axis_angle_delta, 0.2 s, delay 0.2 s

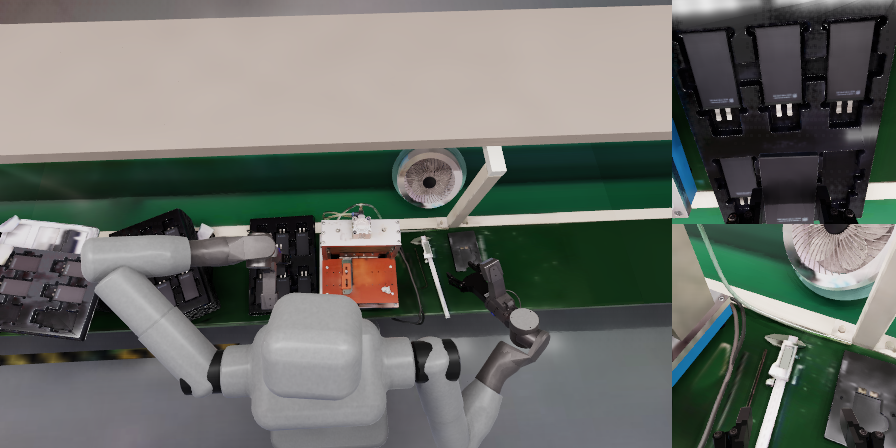R 260 -429 139, 74 34 -58, 40 -91 -2, 70. L 318 128 125, 17 0 -99, 2 100 0, 42. Camera -16 -31 1289, 36 -2 -93, -5 -100 0

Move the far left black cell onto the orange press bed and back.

left position: 4.1 3.1 -1.8; rotation: -0.04 -0.03 1.00 1.1; gripper: 3.5
